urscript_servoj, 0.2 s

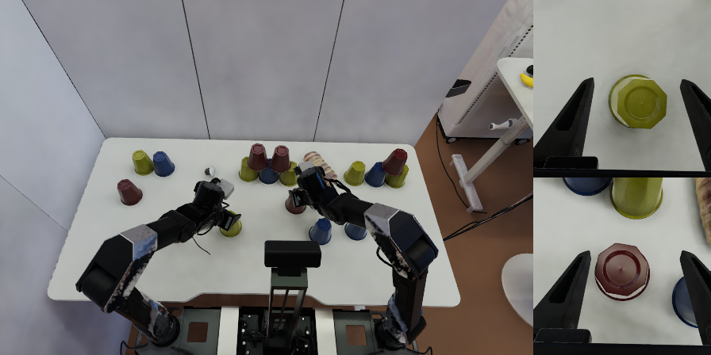R joints 40 110 -71 5 -15 14, 381 -71 97, 68 23 -69, 33 -94 1, 72. L joints -31 89 -48 5 1 1, 300 153 99, 57 -35 -74, -52 -85 0, 71. Camera -149 50 962, 55 -1 -83, 1 -100 2
servoj([0.6971, 1.9149, -1.2412, 0.0895, -0.2573, 0.2453]) # right
rq_move(67) # right
servoj([-0.5488, 1.5520, -0.8408, 0.0815, 0.0196, 0.0113]) # left
rq_move(68) # left

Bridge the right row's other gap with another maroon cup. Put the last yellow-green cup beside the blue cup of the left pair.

servoj([0.7214, 1.9257, -1.2320, 0.0709, -0.2722, 0.2582]) # right
rq_move(66) # right
servoj([-0.5643, 1.5369, -0.8180, 0.0725, 0.0314, -0.0024]) # left
rq_move(66) # left
